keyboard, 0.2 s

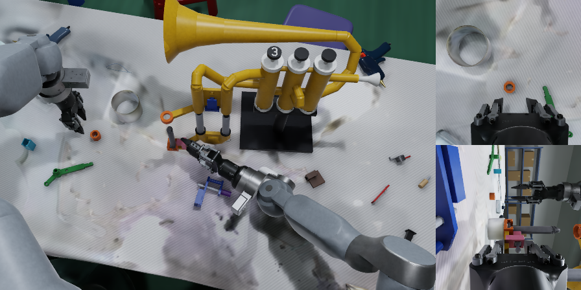R -93 958 444, -84 0 55, 0 -100 1, 35. L -383 949 498, 2 100 -1, 3 -1 -100, 44. Camera 1046, 0 91 42, 100 0 0

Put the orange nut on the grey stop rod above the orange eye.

R> w1 x35 L> a2 f3 w3
